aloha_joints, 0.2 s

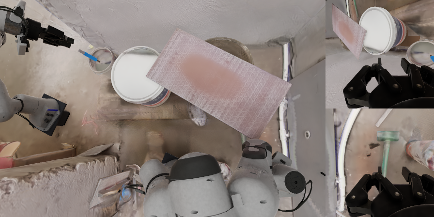R joints -25 12 -30 -151 15 159 -102, 213 -828 153, -3 3 -100, -51 86 4, 59. L joints -36 -32 5 -147 -35 140 -28, 385 168 508, 20 -59 -78, -23 75 -62, 56. Camera 232 -503 1150, 7 24 -97, 40 -90 -19
[-0.632, -0.562, 0.093, -2.559, -0.605, 2.449, -0.487, 0.63, -0.441, 0.206, -0.528, -2.642, 0.269, 2.769, -1.772, 0.66]

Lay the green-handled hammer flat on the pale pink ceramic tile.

[-0.635, -0.608, 0.094, -2.601, -0.617, 2.453, -0.486, 0.63, -0.445, 0.204, -0.523, -2.645, 0.287, 2.781, -1.779, 0.67]
